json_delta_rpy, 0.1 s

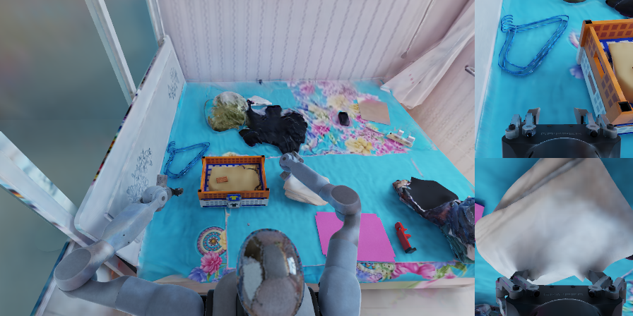R 706 -373 139, 26 -58 -78, 90 43 -2, 91. L 603 381 194, 64 -7 -76, -11 -99 0, 53. Camera -120 66 1236, 67 -1 -74, -2 -100 0

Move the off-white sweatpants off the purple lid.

{"right": {"position": {"x": -2.2, "y": -4.8, "z": -20.1}, "rotation": {"roll": 0.0, "pitch": 0.1, "yaw": -0.5}, "grip": 0.49}, "left": {"position": {"x": -0.1, "y": -0.9, "z": 0.3}}}
